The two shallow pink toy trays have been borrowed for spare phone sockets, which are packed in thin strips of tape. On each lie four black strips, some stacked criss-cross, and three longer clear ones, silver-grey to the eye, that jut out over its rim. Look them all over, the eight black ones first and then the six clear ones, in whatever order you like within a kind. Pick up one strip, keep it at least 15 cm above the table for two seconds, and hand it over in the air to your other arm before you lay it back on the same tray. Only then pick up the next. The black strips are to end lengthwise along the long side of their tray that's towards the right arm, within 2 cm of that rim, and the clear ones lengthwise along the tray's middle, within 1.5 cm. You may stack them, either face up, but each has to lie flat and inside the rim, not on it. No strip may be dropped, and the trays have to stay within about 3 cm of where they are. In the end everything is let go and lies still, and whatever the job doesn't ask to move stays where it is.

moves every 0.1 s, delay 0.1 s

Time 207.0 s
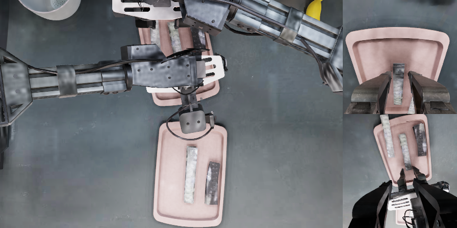C587 R491676298499600500600501501031 L499708282495598517598501520027

R487561524500496499500 L507455468502505498500
R487559525500496499500 L509450454503507498520
R487554524500497500500 L509447446504509498520
R490539520500497500500 L509444441504510498512
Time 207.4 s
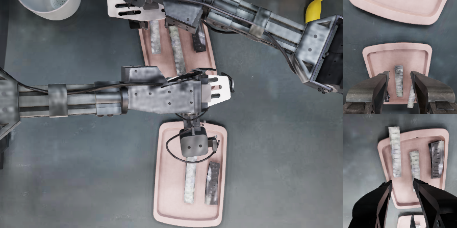C587 R486697305501600499600499507031 L501694268496598521599501512045

R493528516 L509443440504510499500
R496513510 L508447447504508499500
R499504507 L507452452504507498500
R501499506 L505469467503505499500
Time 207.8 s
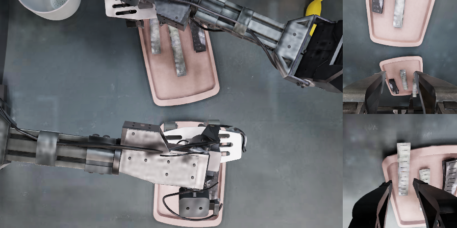C587 R484705307501600499600499509031 L504676248500597526600500501046

R501498505 L504480478502503500500
R502498505 L502490492
R502498505 L501495499
R501498504 L501498502
